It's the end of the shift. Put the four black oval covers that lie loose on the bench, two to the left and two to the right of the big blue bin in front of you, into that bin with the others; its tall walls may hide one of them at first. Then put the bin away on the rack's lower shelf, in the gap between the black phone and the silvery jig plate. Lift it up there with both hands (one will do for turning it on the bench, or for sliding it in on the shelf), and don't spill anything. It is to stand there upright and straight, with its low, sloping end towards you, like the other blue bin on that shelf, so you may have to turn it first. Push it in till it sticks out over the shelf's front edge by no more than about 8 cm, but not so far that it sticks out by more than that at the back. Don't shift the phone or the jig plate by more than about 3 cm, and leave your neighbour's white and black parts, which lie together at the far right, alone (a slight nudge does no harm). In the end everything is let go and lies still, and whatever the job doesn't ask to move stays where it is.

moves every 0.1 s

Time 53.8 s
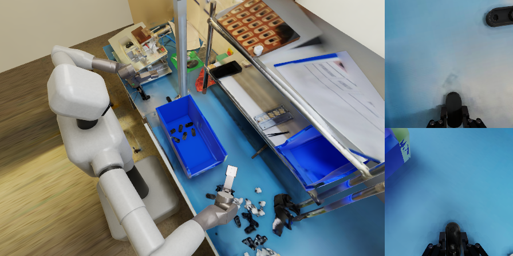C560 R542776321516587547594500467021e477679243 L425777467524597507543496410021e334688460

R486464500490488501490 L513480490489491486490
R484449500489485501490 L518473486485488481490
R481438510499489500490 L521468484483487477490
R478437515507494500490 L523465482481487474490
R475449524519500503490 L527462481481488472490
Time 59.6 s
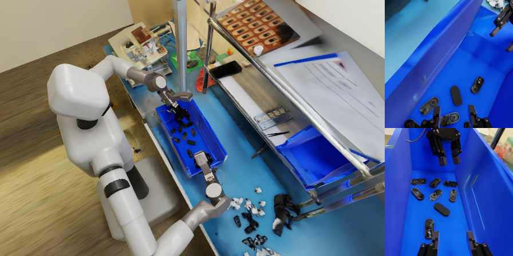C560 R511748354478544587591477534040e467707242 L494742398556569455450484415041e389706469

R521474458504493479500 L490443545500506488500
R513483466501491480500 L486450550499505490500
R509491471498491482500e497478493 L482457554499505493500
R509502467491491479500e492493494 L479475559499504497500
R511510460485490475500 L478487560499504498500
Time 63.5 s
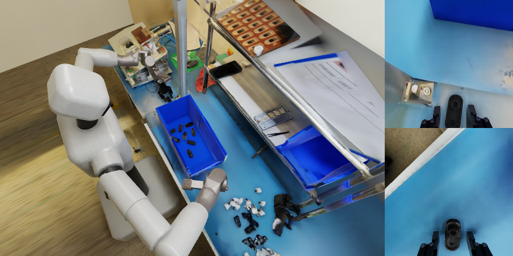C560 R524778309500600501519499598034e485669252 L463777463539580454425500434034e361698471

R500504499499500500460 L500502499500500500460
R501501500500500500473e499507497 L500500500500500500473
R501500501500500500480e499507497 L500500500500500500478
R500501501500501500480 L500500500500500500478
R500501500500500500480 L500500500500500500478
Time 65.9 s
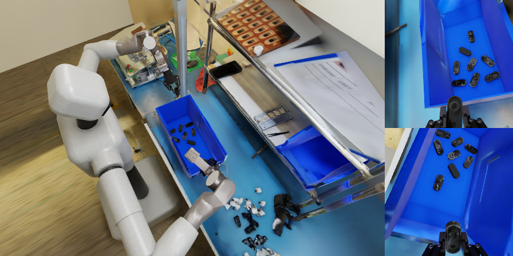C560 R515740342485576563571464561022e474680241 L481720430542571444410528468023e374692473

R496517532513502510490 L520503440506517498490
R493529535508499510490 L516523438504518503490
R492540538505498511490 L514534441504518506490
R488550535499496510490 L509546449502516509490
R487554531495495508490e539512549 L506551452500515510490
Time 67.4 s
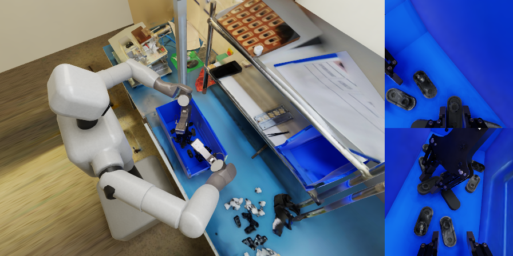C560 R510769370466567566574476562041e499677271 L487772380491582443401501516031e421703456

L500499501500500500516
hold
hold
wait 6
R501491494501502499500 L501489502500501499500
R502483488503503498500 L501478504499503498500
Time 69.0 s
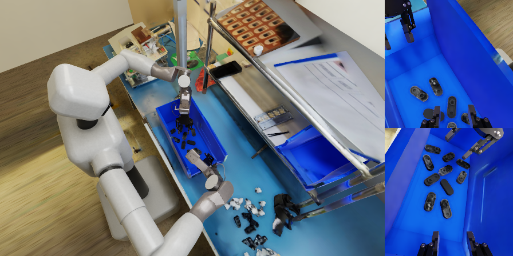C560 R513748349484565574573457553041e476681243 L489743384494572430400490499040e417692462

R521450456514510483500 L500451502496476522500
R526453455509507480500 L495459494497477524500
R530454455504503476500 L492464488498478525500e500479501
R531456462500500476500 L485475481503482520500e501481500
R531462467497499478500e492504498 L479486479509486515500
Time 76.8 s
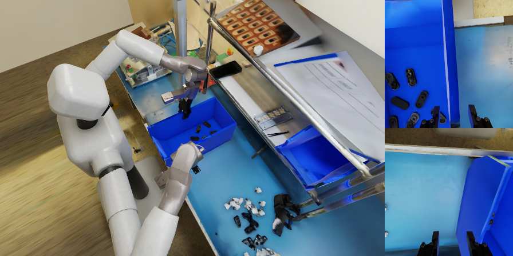C560 R501714327508596527446481582041e464664238 L486738407472595485454500589042e431648434

R494488482511513504500
R497489491517513503500 L499500499503500497500
R499489496521513502500e446505482 L498501499507499494500
R504491503523511501500e454515486 L495499497511501489500e483481505
R506494508523508500500 L494498497513503486500e479479507
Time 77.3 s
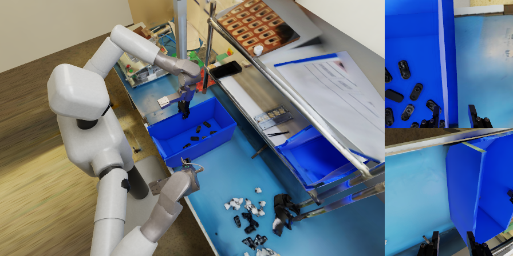C560 R500711325510584554464453580041e446669231 L486739408484599498453494588042e427643436

R507501521520501499500 L493497492509505485500
R509506528517497497500 L494498495508507484500
R511517544508491494500 L494499498507508482500
R513526554500487491500 L495499497505508482500e475494520
R510526559495488490500 L494500497504507482500e477500524
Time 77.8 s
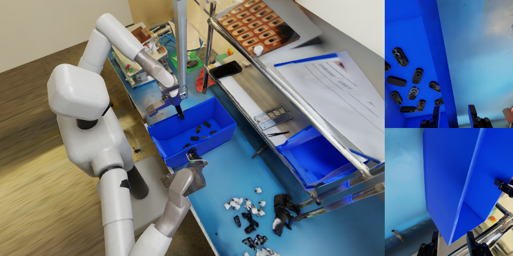C560 R507718345512573567450447568041e458680234 L485739408517598512461496592042e415635441

R511524556491493490500 L496502494502506482500
R506519546488497489500 L495502494502505483500
R504514539487500488500 L496502496503503482500
R499509528488502488500 L495502497502502484500e491506513
R496506520490503489500 L494502496501501487500e495510514
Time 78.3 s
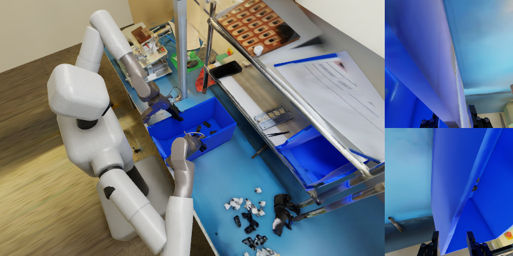C560 R512727362530582549443474578041e486687251 L485739406549586514467503594042e408635447

R496503512494502491500 L496502495500499491500
R496501509496501493500 L496502495500499495500
R498500503498501496500 L498501498
R498500502 L498502499
hold
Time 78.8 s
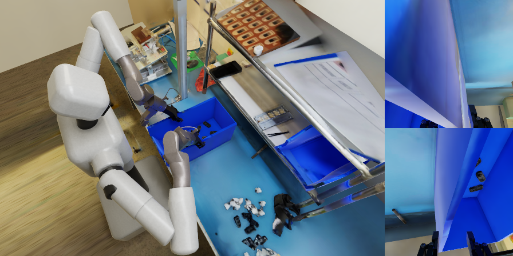C560 R511727365537582544442483580041e491688258 L485739405555582515466506594042e407637449

hold
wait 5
R500504500
R500508500
R499521500
R499530500
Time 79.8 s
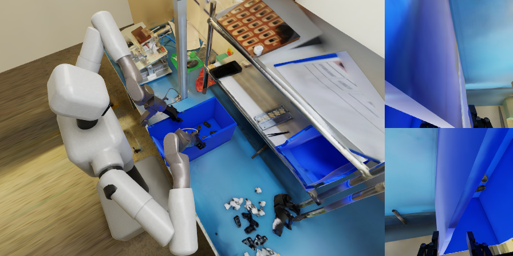C560 R512732366539581545442483580041e491689257 L484739405555582515466506594042e407637449

R497528498 Le499505506
R496521498 Le499506506
R498510499500500501460e499496498 L500500499499500500460
R498505499500500501460e500493499 L500499499499501500460
R501499500500500500473 L500499499499501500471
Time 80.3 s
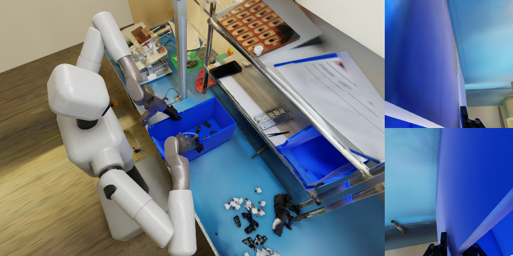C560 R511739365537582544443483580017e490689256 L484739405555582515466505594017e408638450

R500499500499499500484 L501499499499500500484
R500499500500500500484 L501499499500500500484
R500499500500500500484 L501499499500500500484
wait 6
R500490500 L500490500
R500481500 L500480500
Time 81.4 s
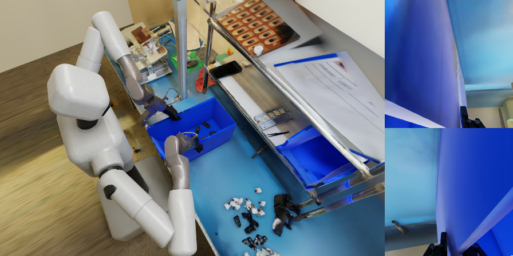C560 R510737365536582543443483580017e490688256 L484738404554583514466506594017e406638451

R502466502 L502465502
R503457503 L503456502
R506446504 L506446504e474496509
R507440505 L507440504e475498509
R509437506 L509439504
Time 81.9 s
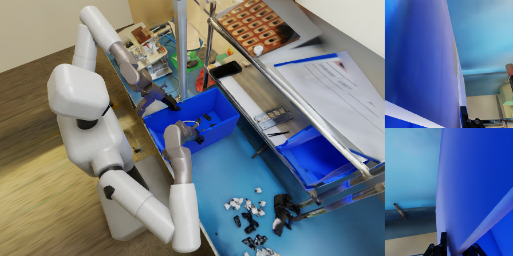C560 R511715365535583543443483580017e492680260 L484715405553584514466505594017e396634453

R509437506502501497490 L509439504
R509437505501501497490 L508439504
R508436504501500497490 L508438503
R507436503 L507437503
R507436503 L507437502
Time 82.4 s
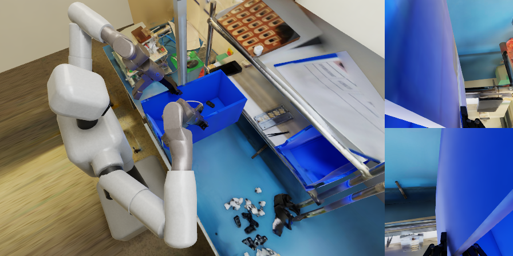C560 R513687367535583543442483580017e490657263 L487686407553584515466505594017e389629450

R509441504 L509443503
R511447505 L511448505
R519461510 L519462510
R527472515 L527473514
R538489522e502484526 L538489520
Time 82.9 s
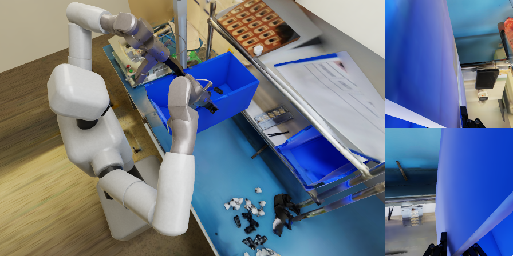C560 R523667372537582544442483580017e486643271 L496667412555582515467505594017e393626445

R545500527e506487531 L546500526
R549507527 L549508526e531506492
R549510528 L549510527e532508491
R550512529 L550511529
R550512529 L550511528
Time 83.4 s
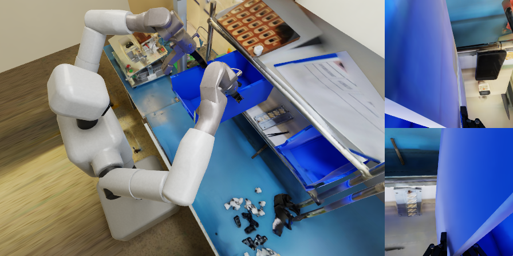C560 R548669385538581544442484580017e492641289 L521670425555582515467505594017e410631440

R547512528 L548511527
R545511528 L546510527
R535510522 L535509521
R524509516 L525508514
R514506509 L515505508
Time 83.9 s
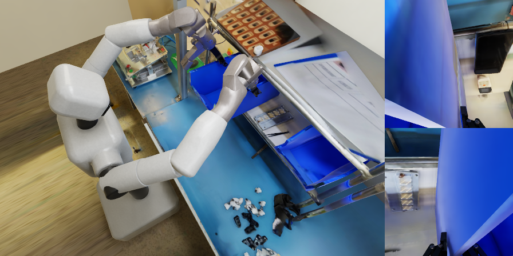C560 R565675396537582545442482580017e495644308 L538674436554583515466505594017e426640434

R509502503 L509503503e508509499
R506499502 L505501501e504506501
R505500502 L504502500
R503499501 L503501500
R502499500
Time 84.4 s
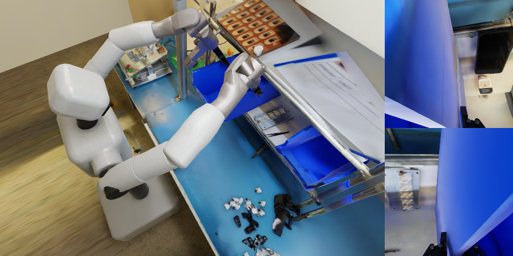C560 R567675397537582544442483580017e491640312 L541675437554583515466505594017e429643433

R501498500500501500524 L501499499499501499525
R501498500500501500524 L500499499499501499525
R501499500500500500519 L499499499500500500520
L499499501500500500505
R502501499
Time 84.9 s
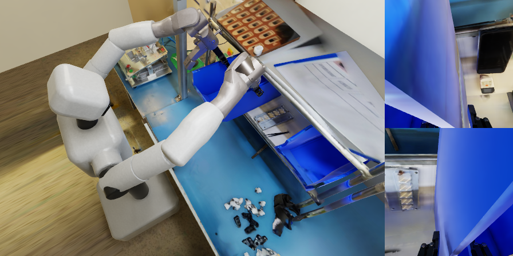C560 R567675397537582544443482580039e490639313 L541675436555582514467506594040e429643433

hold
hold
Re503504498
Re504504497
Re504504497
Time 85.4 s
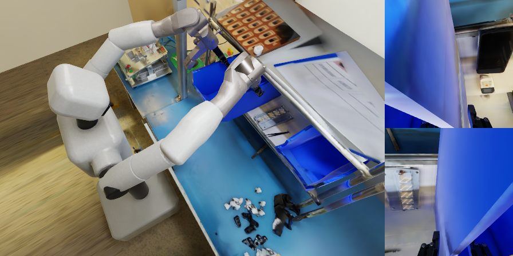C560 R567675397537582544443483580039e489638313 L541675437555582514467507594040e428642434

Re504504497
R494500497 L495500497
R488500494 L489500494
R478500486 L479500489
R470499480e496490455 L471500485
R460498474e494493446 L462500480
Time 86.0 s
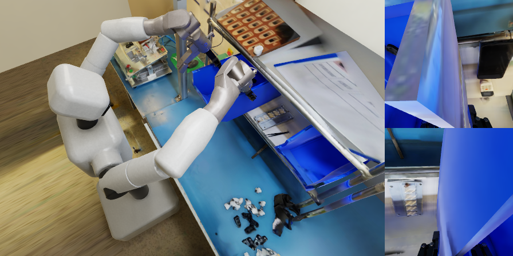C560 R558676391538582543444484581039e487634300 L531675431555582513467507594040e419638440

R451497476 L457500477
R452498475 L457499477
R456498475e491504455 L460499479
R465499478e497511463 L467499483
R469498486 L473499485
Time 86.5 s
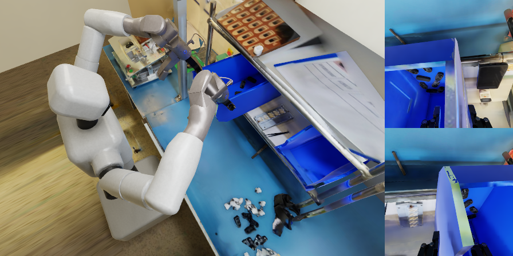C560 R537675379537582543443483580039e483633279 L512675421555582513467507594040e404632446

R478499489 L481499489e482488496
R484498491 L486499492e485487493
R493500495500500499461e504509492 L493499499501499500460
R498500498500500499461e507509496 L498500500501499500460
R499501501501500501474 L500501501500499500473
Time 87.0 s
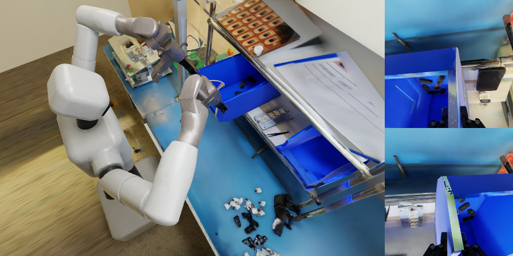C560 R531675376538582544443484580017e482635274 L508675418555582514467506594017e399629445

R499502501500500501484 L500501500500500500484
R499502501500500501484 L500500500500500500484
R499501501500500501484 L500500500500500500484
hold
hold
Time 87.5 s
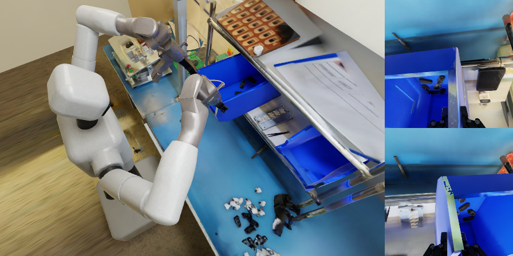C560 R531675376538582543443484581017e482635274 L508675418555582514467506594017e399629445

hold
Le498496496
R504501503 L505500503e501496495
R509502506 L510501505
R519502511e513507514 L519501510
R526501514e516509520 L526501514
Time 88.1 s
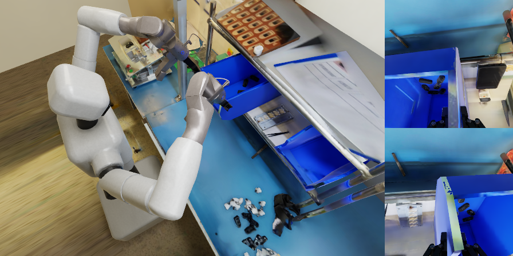C560 R537675380537582544443483580017e485637279 L513675421555582514467506594017e403629443

R532502518 L532501517
R535502519 L535501519
R536501519 L536501519
R536501519 L536501519
R534502518 L534501518
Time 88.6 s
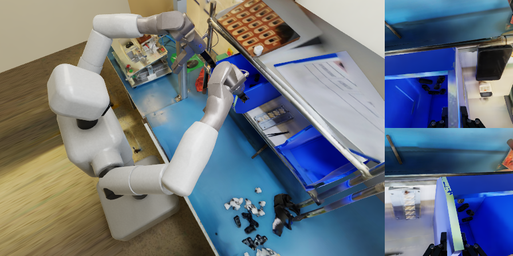C560 R553674389537582544443483580018e491639293 L530675431555582514467506594017e416634439

R531502517e512514533 L532501516
R524501513e509512526 L525501512e527519489
R518502510 L519501509e522517491
R514502506 L514501505
R512502505 L511500503
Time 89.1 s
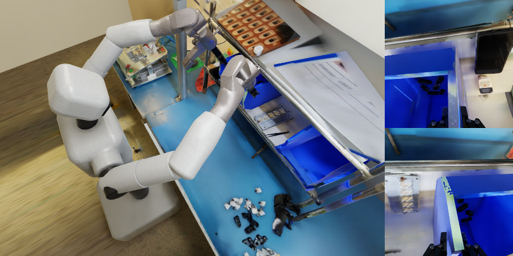C560 R563674395537582544443483580018e494643305 L540675437555582515467506594017e427641434

R507501502 L506500501
R504501500 L503500499
R502501499500500499524 L502500498500500500525
R502501499500500499524 L501500497500500500525
R502501499500500500519 L501500497500500500520
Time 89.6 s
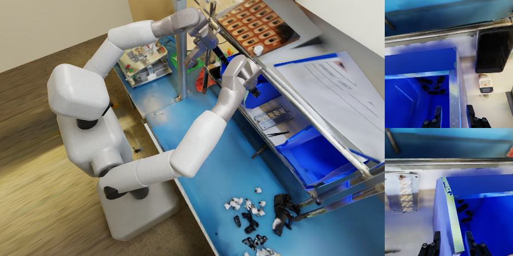C560 R564675395537582545442482580038e495644307 L541675437555582514467506594038e428642433

R502500499
R502499498
hold
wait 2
R493493495499501499505 L493493496
R486486491499501499505 L485486492
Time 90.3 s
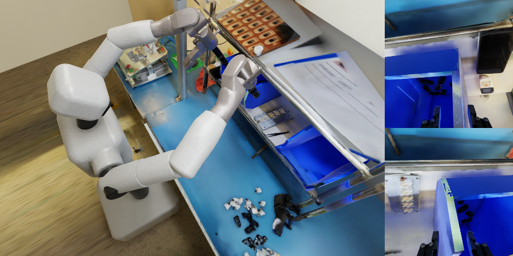C560 R562674394536582544443483580042e494643304 L539674435555583514466506594040e426640433

R475478484 L473479488
R468475477 L464476484
R464477472 L458479482501501500505
R463481470 L455483483
R468489472 L459490487
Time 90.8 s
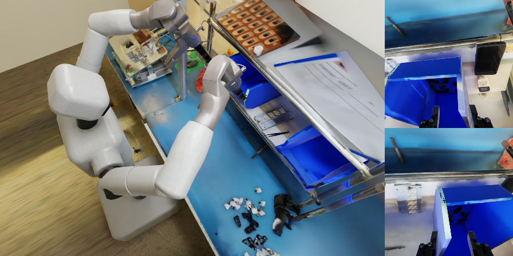C560 R545665383537582544443483580044e487635289 L520665426555583514467506594044e411631439

R473493475 L464494491
R482498480 L474499495
R488499486 L482500497
R494500492 L491501499e487492497
R498499497 L496500501e492493495
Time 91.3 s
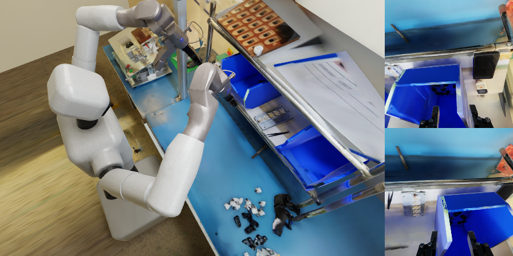C560 R538664376537582544443483580044e484635279 L511664424555582514467506594044e401627442

L499500503
hold
hold
hold
hold
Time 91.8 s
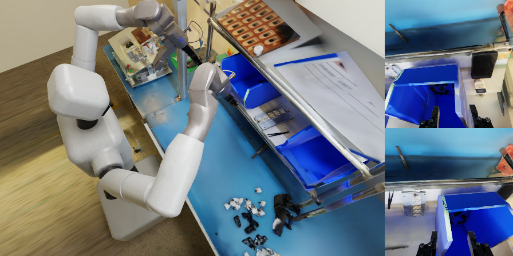C560 R538663376537582544443483580044e484635279 L511664424555582514467506594044e401626441

hold
hold
hold
hold
hold
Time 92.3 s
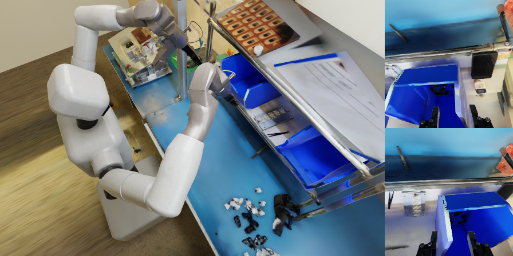C560 R538663376537582544443483580044e484635279 L511664424555582514467506594044e401626441

hold
hold
hold
hold
hold
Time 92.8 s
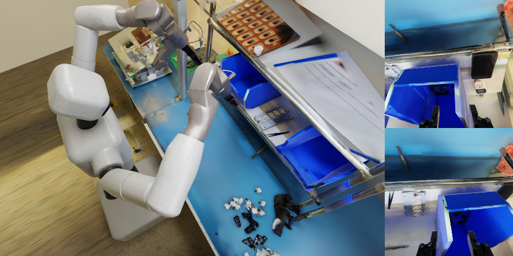C560 R538663376537582544443483580044e484635279 L511664424555582514467506594044e401626441

done
